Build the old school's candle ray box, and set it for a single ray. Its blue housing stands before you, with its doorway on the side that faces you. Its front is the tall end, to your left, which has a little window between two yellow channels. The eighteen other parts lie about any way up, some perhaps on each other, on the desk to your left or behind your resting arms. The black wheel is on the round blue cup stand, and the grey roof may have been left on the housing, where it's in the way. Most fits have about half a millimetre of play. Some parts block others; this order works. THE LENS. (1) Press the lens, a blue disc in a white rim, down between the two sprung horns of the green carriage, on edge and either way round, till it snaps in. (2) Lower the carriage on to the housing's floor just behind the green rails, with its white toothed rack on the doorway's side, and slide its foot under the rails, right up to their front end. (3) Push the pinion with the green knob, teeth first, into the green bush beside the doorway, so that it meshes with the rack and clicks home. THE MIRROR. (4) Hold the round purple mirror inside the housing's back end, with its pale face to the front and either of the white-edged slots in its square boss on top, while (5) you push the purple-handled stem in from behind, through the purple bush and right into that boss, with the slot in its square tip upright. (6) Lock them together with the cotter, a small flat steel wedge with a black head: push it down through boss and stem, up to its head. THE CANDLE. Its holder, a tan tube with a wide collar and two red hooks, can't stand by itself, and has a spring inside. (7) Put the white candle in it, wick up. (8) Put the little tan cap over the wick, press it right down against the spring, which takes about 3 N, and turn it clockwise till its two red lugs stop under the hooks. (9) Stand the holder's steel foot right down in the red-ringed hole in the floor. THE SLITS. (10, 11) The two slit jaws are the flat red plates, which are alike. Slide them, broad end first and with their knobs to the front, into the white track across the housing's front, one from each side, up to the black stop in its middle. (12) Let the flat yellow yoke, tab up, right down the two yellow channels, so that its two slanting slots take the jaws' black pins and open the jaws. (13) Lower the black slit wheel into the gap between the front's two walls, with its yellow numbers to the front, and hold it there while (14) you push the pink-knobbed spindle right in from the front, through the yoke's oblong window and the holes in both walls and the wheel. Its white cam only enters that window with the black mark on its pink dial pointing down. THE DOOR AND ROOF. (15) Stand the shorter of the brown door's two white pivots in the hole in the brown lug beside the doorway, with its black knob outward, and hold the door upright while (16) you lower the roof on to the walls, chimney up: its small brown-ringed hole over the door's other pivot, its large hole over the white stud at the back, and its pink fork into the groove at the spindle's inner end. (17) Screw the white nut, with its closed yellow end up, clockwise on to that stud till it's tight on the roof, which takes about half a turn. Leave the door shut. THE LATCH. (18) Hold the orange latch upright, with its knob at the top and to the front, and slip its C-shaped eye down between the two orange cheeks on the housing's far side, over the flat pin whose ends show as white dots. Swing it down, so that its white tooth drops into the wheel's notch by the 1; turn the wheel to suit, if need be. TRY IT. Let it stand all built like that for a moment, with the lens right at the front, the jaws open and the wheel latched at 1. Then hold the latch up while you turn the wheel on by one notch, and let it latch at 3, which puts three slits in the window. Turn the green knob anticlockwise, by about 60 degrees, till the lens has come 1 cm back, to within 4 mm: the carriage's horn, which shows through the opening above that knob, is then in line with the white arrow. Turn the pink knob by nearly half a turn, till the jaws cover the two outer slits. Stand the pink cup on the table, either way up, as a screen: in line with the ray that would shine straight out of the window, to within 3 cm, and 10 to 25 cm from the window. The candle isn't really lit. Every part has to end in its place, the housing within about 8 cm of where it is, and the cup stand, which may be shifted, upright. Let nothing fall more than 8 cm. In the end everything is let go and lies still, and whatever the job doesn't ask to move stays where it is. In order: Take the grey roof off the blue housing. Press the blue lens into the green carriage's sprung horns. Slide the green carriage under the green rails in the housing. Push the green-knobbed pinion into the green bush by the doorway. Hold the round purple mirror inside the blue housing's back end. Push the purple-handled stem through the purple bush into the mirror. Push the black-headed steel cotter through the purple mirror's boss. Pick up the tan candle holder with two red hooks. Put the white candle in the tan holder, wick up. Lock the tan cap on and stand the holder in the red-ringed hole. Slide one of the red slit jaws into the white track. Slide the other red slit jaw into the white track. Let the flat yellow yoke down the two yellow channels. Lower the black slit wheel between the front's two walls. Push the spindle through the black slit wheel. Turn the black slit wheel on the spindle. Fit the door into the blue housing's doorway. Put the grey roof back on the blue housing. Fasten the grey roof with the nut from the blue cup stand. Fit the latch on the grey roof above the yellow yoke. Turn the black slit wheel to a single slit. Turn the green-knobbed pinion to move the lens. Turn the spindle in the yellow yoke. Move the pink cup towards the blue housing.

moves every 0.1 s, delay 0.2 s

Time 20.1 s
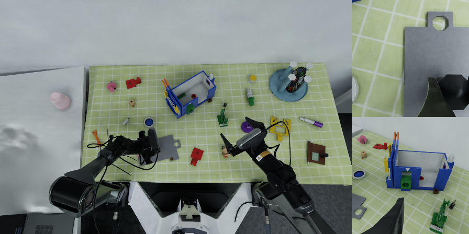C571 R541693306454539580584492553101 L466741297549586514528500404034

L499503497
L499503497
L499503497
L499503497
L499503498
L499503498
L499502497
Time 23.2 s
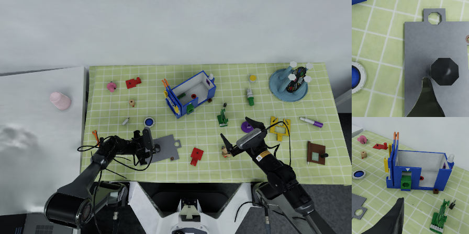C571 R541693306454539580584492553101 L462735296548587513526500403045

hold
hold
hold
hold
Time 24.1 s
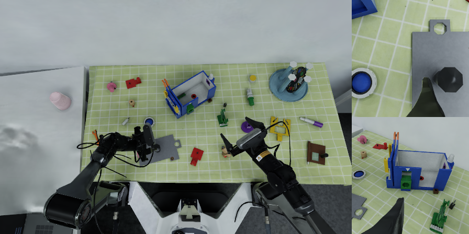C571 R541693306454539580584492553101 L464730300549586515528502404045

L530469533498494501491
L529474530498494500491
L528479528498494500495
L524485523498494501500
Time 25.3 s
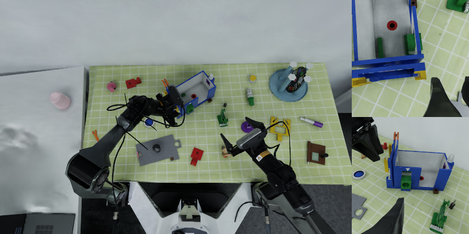C571 R541693306454539580584492553101 L491712330544587521545499411028

L525510528502495499500
L522510524502496499500
L519510520502497499500
L516508516502498499500
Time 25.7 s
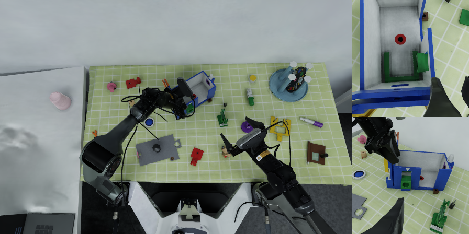C571 R541693306454539580584492553101 L498716339542588523550499413028

L514507514502498499500
L512505512503498499500
L511504511503498499500
L511504510502499499500
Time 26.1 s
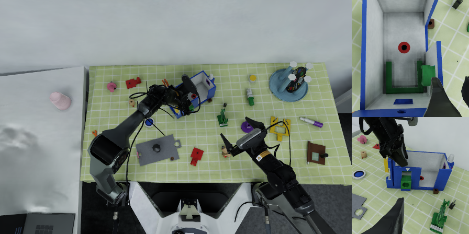C571 R541693306454539580584492553101 L502719343542588524552498415028

L511504509
L510504509502499499500
L509503507
L507502505
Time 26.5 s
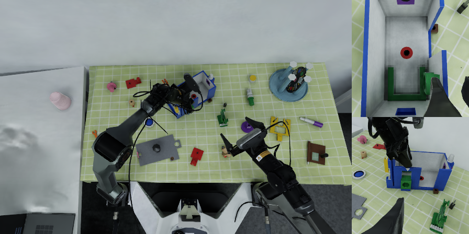C571 R541693306454539580584492553101 L504721345541588525553499415028

L506500504
L505500504
L505500504
L505500504
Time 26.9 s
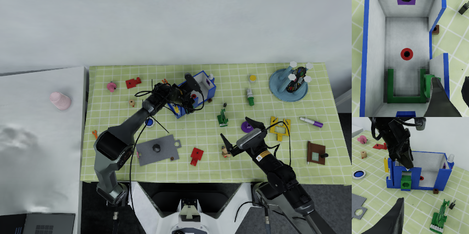C571 R541693306454539580584492553101 L505721346541588525554499416028

L504500503
L503499502
hold
hold
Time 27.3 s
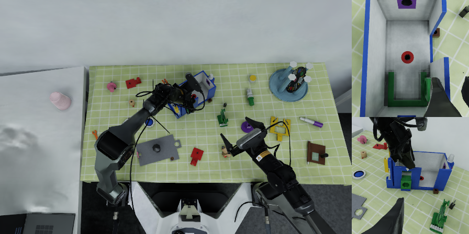C571 R541693306454539580584492553101 L506722347542587526554500416028

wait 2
L504506502
L507509504500500499500
L508511505
L506509504
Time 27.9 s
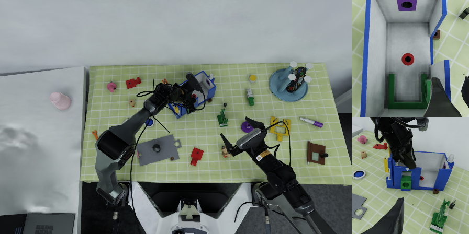C571 R541693306454539580584492553101 L507722347542587526554500416028

L506506503
L505505502
L506506502500500498500
L505505502
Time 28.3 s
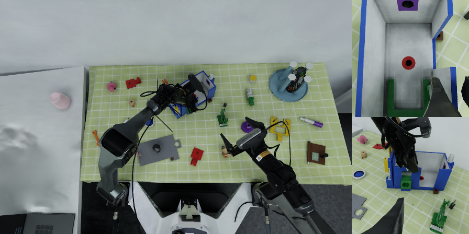C571 R541693306454539580584492553101 L508726349542587527554500416028

L505505502
L504505501
L503503500
L502501500
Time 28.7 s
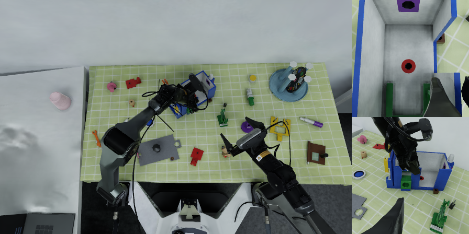C571 R541693306454539580584492553101 L510728350542587527554499416028

L502500499
hold
hold
hold
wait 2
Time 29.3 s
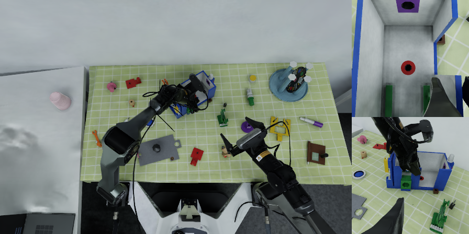C571 R541693306454539580584492553101 L510728350543586527554499416028

hold
hold
L500500500500500500472
L500500500500500500472
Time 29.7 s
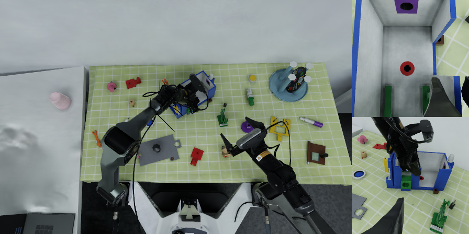C571 R541693306454539580584492553101 L510728350543586527554499416028

L500500500500500500488
L500500500500500500495
L500500500500500500495
L500500500500500500495
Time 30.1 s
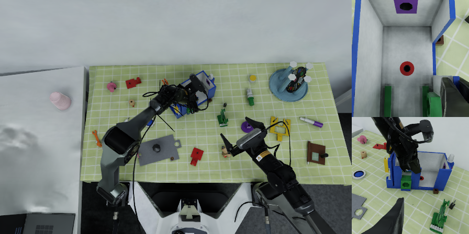C571 R541693306454539580584492553101 L511728349543586527554499416006

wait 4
L497500497500502500495
L495501493500504500495
L494501490500506501495
L493501487500507501495
L492502485499508501495
L491502482499509501495
L491502482499509502495
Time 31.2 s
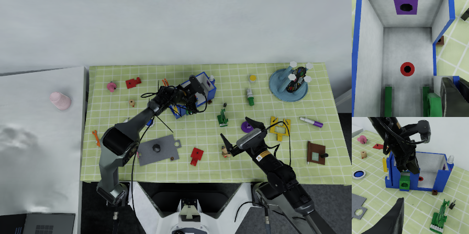C571 R541693306454539580584492553101 L510728348545585526550500413006

L491502481498509502495
L490503481498509502495
L490503480498510503495
L492502484499508503495
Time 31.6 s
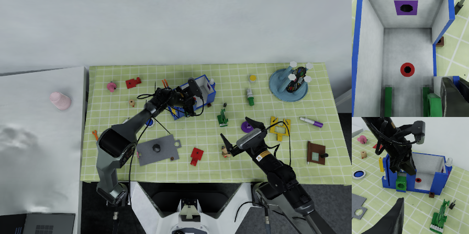C571 R541693306454539580584492553101 L508728345548585523544500410006

L492502484499508503495
L492502483499509503495
L492502483499509503495
L492502482499510503495
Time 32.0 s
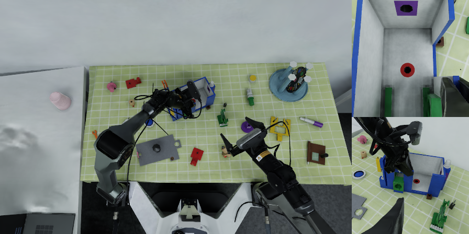C571 R541693306454539580584492553101 L507728343549585521540500408006

L492503482499511503495
L492503482499511503495
L493502484499509504495
L494502486498508504495
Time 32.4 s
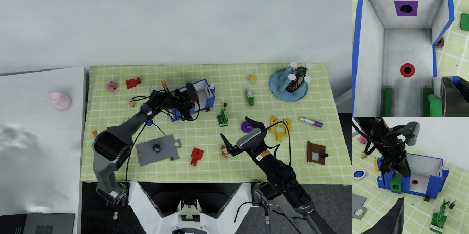C571 R541693306454539580584492553101 L506728341550584520536500407006

L494502487498507504495
L494502487498507503495
L494502487498507504495
L494502487499507504495
L495502489499506503495
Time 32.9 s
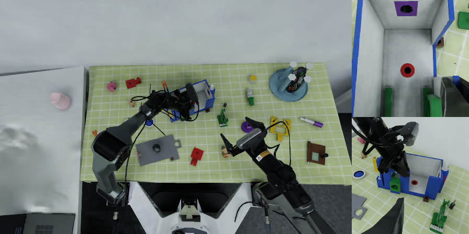C571 R541693306454539580584492553101 L506728340551584519535500406006

L497502491499504502495
L499502494499503501495
L500502497
L500501498
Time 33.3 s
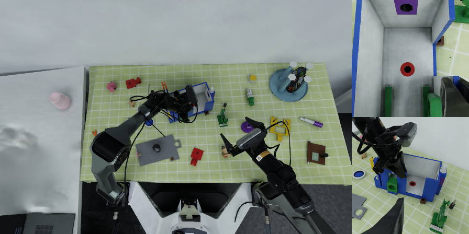C571 R541693306454539580584492553101 L504728338550585516530500405006

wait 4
L500500500
L500500500500500500516
L500500500500500500516
L500500501500499500511
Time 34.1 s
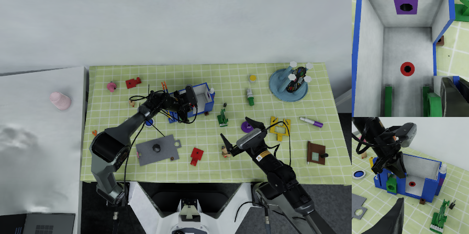C571 R541693306454539580584492553101 L504728337549586515528500404008

L502497507501496498500
L502497507501495498500
L502497506501496498500
L499493504500497499500
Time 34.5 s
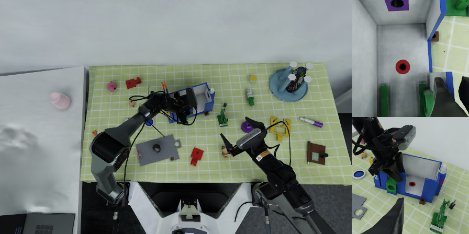C571 R541693306454539580584492553101 L504729335548587512525500403021

L496489503
L490479501
L484470499
L488476500
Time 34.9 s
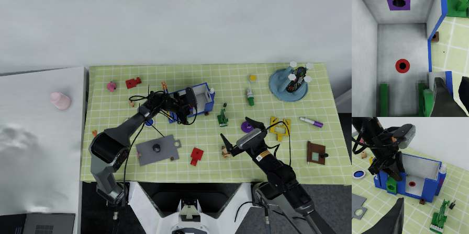C571 R541693306454539580584492553101 L503728335549586513527499404021

L493485501
L497493504
L498496505
L499496505
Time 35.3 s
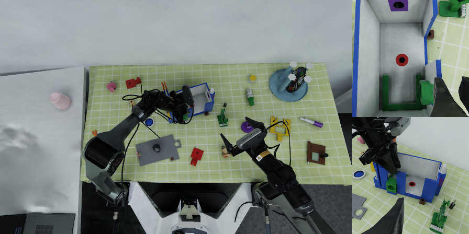C571 R541693306454539580584492553101 L500722334549587512527499404021

L499496505
L499496505
L499497504
L500498502
hold
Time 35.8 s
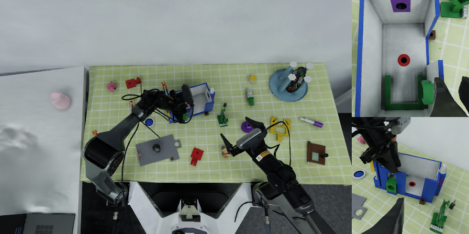C571 R541693306454539580584492553101 L500721334549586513527499404021

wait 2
L489489494498497504500
L478479487495495507500
L468475485494492510518
L462478485494490512518
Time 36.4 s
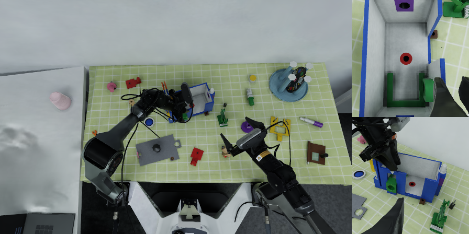C571 R541693306454539580584492553101 L498719334547587514529500404021

L464484488494489512508
L462493492494488512516
L458501493493487513516
L465504495494489511507
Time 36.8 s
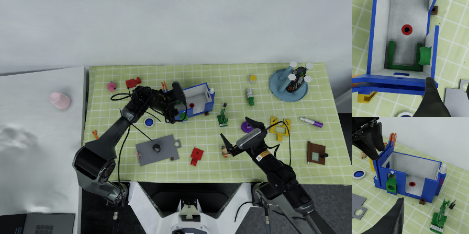C571 R541693306454539580584492553101 L487711330534593512539498408043

L468514498494489510516
L468524500494489509515
L467531501493488509507
L467537501493488509505
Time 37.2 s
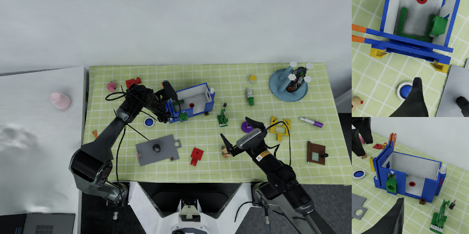C571 R541693306454539580584492553101 L476712329521597511551499414066

L469539501493489509505
L472539501494490508500
L479530501496493506500
L483526501496494504500
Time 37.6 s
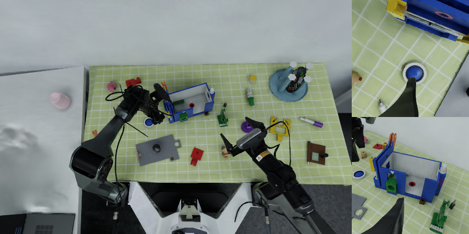C571 R541693306454539580584492553101 L465721330510599506562499422074

L485524500497495504500
L486523499497495504500
L487522498497496503500
L489519498497497503500
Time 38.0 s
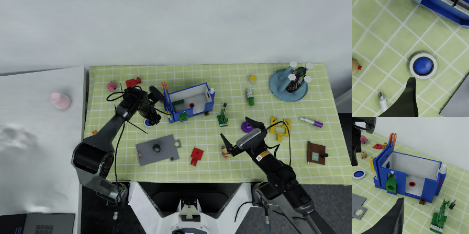C571 R541693306454539580584492553101 L459728330505600503568499426074

L491517499498497502500
L492515499498498502500
L493515498498498502500
L493514498498498502500
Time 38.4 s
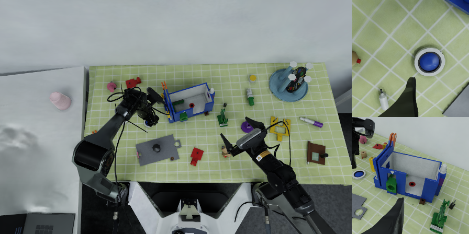C571 R541693306454539580584492553101 L456731329503600502570499429074

L493515498498498502500
L494513498498499502500
L496510498
L498508498
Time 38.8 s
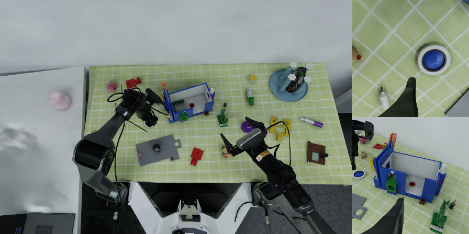C571 R541693306454539580584492553101 L454734329501600501572500431074

L498508498
L498508498
L498508498
L499506499
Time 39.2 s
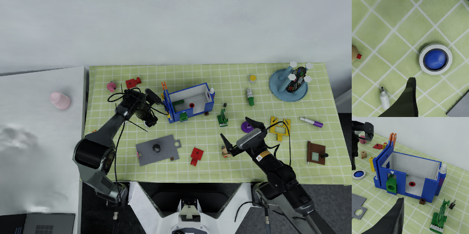C571 R541693306454539580584492553101 L454734329500600500572500431074

L499504500
hold
hold
hold
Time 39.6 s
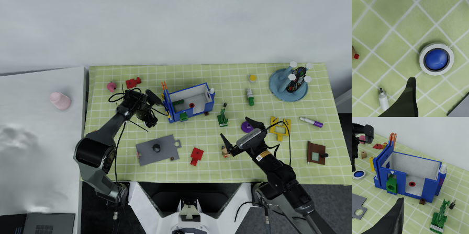C571 R541693306454539580584492553101 L454736329500600499572500431074

hold
L499510501
L498520502
L499518501
L499517501
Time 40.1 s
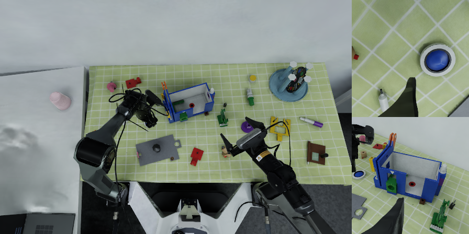C571 R541693306454539580584492553101 L453738329500600499572500431074

L499515502501500499500
L499515503
L500511502
L501509501
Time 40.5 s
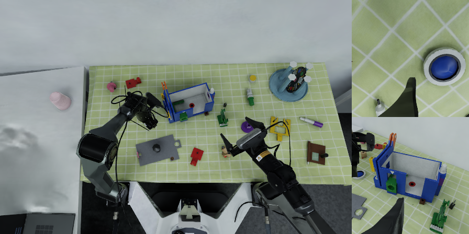C571 R541693306454539580584492553101 L453744329500600499573500431074

L501508501
L501509500
L501507500
L501506500
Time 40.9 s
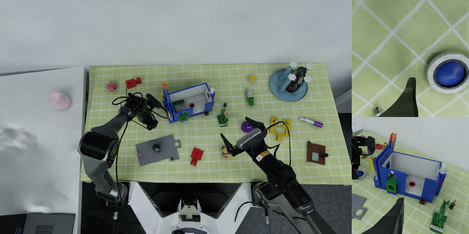C571 R541693306454539580584492553101 L452747330500600500573500431074

L501506500
L501506500
L501505500
L501503500
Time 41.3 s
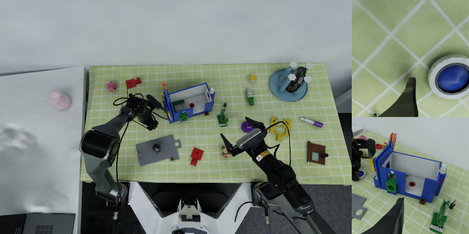C571 R541693306454539580584492553101 L452749330500600500573500431074

hold
hold
hold
L501502500
